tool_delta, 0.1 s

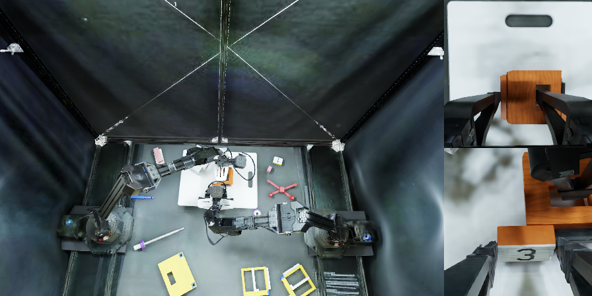R 5 1209 360, 3 50 86, 100 1 -3, 40. L 46 1210 439, 28 96 -1, -4 0 -100, 48. Camera 1254, 2 91 42, 100 -3 0

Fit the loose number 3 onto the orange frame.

R497506510497501499460 L495498501500497501455
